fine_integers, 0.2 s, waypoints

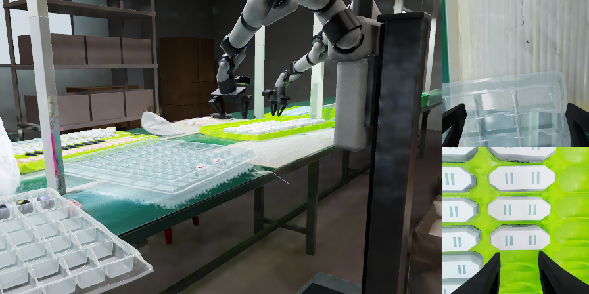R 524 -413 70, 4 22 -97, 98 -17 0, 33. L 330 214 142, 1 -34 -94, -100 -1 0, 90. Camera -451 1287 304, 60 -77 -20, -79 -61 -1
52406,-41345,6990,-22833,-19163,-2574,3314,33014,21435,14212,20422,-20236,3675,8954

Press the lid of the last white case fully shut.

52625,-40943,5783,-22969,-19066,-2528,3378,33031,21453,14219,20438,-20240,3678,9000
